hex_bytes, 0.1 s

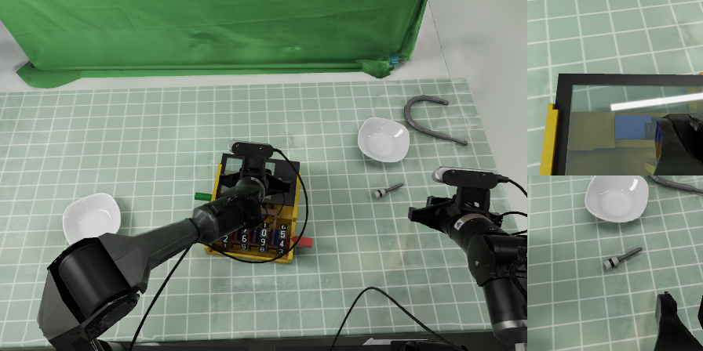R 324 657 263, 8 77 63, 100 -3 -9, 25. L -10 763 376, 9 75 66, 99 0 -13, 14. Camera 860, 0 90 44, 100 0 0

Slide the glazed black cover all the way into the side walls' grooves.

800800800800800800BF97E88017D48147EC7FFFFF
